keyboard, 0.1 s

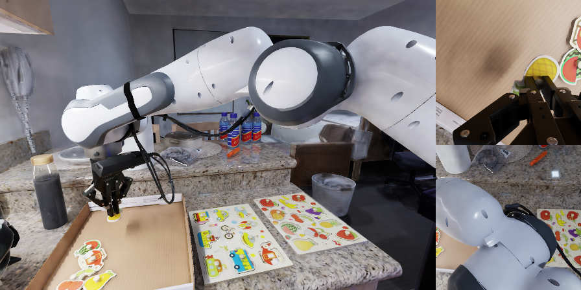R -304 332 545, 0 100 -1, -58 -1 -82, 12. Camera 413, 0 25 97, 100 0 0

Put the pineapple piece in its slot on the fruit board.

> d1 x12
